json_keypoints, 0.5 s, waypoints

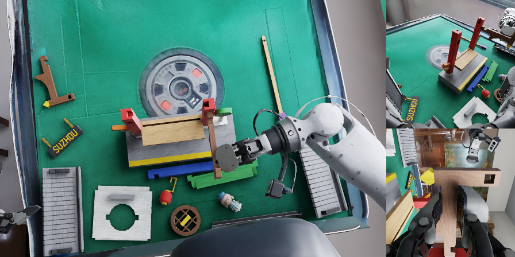R 296 -35 222, -24 97 0, -1 -1 100, 18. L 301 358 331, 61 -79 -3, -78 -61 16, 120. Camera 216 33 1147, 17 -2 -98, -13 -99 0
{"right": {"points": [325.0, -151.8, 221.5, 296.0, -35.2, 203.2, 295.8, -35.4, 240.8]}, "left": {"points": [228.0, 452.7, 334.3, 247.0, 315.3, 341.9, 355.9, 400.5, 319.8]}}

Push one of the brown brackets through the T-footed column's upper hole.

{"right": {"points": [334.3, -152.9, 221.8, 305.2, -36.5, 212.0, 305.0, -36.6, 232.0]}, "left": {"points": [228.1, 452.7, 334.4, 246.9, 315.2, 342.0, 356.2, 400.7, 319.8]}}
